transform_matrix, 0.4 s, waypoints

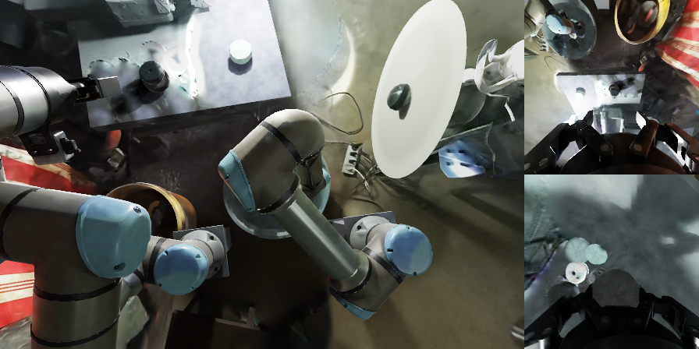R 181 68 182, -4 5 -100, -44 90 7, 83. L 368 360 902, 49 3 -87, -5 100 0, 87. Camera 132 69 1369, 12 -1 -99, -8 -100 0
right matrix: -0.897 -0.439 -0.045 0.181 -0.441 0.896 0.054 0.068 0.016 0.069 -0.998 0.182; gripper: 0.083
left matrix: -0.871 -0.054 0.489 0.368 -0.045 0.999 0.030 0.360 -0.490 0.004 -0.872 0.902; gripper: 0.087

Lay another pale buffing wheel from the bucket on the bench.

right matrix: -0.669 -0.742 -0.037 0.196 -0.743 0.666 0.073 0.091 -0.029 0.077 -0.997 0.150; gripper: 0.043
left gripper: 0.088
